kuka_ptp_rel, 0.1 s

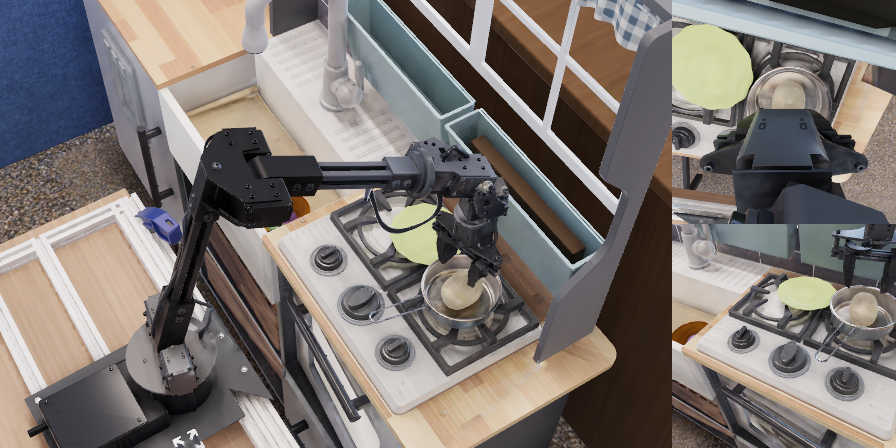R joints -11 17 4 0 67 -24, 344 -75 92, -1 0 -100, 21 -98 0, 40. Camera -148 -586 1102, 31 51 -80, 85 -53 0

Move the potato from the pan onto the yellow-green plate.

PTP_REL {A1 0.02, A2 0.63, A3 1.17, A4 -0.07, A5 -2.23, A6 2.31}
GRIP(52.5)
